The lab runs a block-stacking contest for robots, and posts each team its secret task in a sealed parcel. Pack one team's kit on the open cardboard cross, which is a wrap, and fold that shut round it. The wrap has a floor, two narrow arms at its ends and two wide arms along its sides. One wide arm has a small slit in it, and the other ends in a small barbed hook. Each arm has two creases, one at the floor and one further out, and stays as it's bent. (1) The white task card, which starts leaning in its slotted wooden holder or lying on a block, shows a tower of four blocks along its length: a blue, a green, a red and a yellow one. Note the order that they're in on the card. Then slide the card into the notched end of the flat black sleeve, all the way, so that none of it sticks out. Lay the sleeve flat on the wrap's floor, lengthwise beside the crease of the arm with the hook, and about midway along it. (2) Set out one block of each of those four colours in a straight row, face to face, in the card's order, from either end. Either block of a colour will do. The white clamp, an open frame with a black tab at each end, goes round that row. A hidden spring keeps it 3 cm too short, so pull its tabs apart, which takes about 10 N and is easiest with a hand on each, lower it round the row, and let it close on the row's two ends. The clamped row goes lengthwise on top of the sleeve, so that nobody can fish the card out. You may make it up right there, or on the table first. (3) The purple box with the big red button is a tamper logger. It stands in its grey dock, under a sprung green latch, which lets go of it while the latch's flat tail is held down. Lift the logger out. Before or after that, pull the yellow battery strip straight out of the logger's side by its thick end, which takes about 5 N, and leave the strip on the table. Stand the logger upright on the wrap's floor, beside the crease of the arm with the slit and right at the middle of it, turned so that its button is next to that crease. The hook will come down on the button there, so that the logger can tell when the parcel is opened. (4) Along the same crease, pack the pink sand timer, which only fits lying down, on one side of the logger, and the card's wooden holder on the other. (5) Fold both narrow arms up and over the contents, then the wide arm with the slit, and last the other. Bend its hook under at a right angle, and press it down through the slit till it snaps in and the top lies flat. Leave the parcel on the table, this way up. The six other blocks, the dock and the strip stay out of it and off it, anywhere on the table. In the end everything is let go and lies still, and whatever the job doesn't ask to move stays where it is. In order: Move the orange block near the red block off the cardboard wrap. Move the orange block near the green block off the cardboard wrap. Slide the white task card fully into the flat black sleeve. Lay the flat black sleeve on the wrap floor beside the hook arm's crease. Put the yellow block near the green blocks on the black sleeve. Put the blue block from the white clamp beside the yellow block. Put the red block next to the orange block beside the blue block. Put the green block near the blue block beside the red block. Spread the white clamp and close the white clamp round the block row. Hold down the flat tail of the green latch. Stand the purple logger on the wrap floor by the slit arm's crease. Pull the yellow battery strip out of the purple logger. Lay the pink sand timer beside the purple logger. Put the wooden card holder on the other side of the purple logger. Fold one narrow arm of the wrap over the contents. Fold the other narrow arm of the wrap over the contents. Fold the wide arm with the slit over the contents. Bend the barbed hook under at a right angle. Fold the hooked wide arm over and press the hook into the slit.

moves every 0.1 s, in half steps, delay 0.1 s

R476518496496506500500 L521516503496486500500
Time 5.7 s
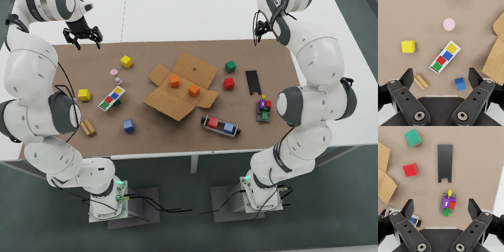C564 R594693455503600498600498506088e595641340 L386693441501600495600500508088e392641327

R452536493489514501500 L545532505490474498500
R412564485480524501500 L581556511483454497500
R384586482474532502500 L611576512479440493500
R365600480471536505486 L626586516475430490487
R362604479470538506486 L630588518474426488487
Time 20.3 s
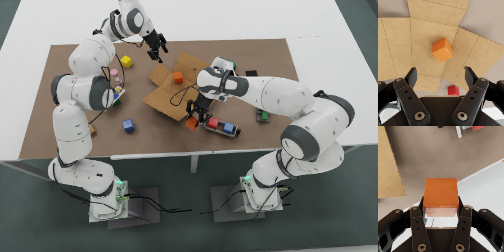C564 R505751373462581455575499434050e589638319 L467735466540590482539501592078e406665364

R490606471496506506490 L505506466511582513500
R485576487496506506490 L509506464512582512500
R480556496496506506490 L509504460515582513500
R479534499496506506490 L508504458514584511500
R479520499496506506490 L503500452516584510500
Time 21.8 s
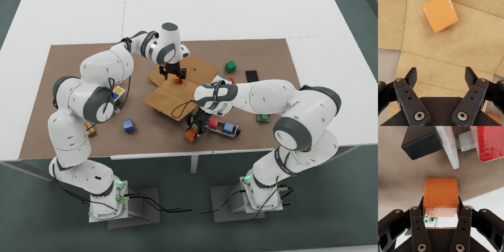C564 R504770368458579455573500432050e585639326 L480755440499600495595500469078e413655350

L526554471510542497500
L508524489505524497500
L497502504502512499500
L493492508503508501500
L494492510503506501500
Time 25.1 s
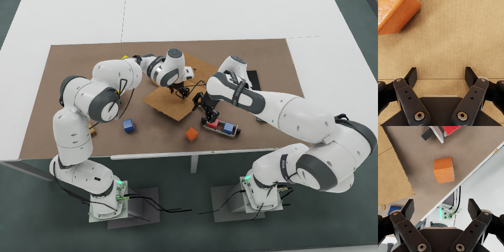C564 R512737376461589477552500415088e598640296 L484778435500600500585500448079e416658353

R593508516521564447500 L504510504
R592518523515566445500 L504510504
R589518527513566445500 L504510504
R588530528507564443500 L504510504
R585540527506564444500 L504510504
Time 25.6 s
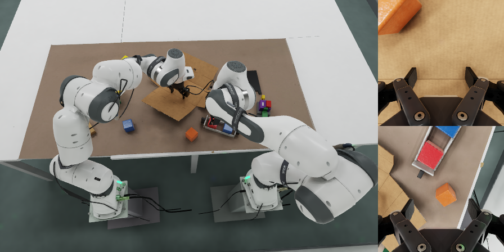C564 R525736377485599497515499401088e595647279 L484778435500600500586501448079e416658353

R581568529501564444500 L504510504
R577592529497564445500 L504510504
R565602528494556452500 L504510504
R554604524490548458500 L504510503
R534574523491530473500 L504510503
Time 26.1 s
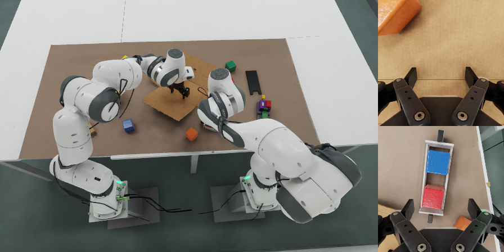C564 R539749380516599496476500403088e584647280 L485778435500600501586501448079e416658353

R515544522495516485500 L504510503
R501518520498508492500 L504510503
R497504517501504493500 L504510503
R497500517504502494500 L504510503
R499500516504500494500 L504510503
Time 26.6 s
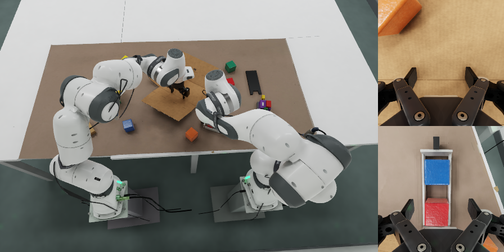C564 R542756381522597490466498406088e580644289 L485778435500600501586501448079e416658353

R500502513 L503510501
R498504510 L503510501
R499504507 L501510502
R499504503 L501510502
L503510501
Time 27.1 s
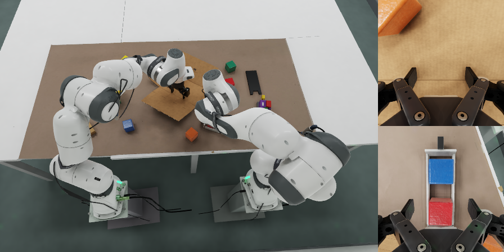C564 R542756382524597492466500406088e579644291 L485778435500600501586501448079e416658353

L501510502
L501510502
L501510502
L501510502
R505528497 L501510502
R510558497 L501510502
R515580495 L501510502
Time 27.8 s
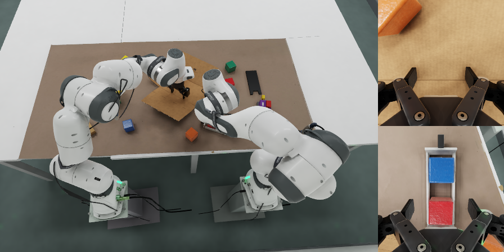C564 R541758383524597492467500406088e579643293 L485778435500600501586501448079e416658353

R521594492 L501510502
R520586490 L503510501
R518576491 L501510502
R514550493 L501510502
R511530495 L501510502
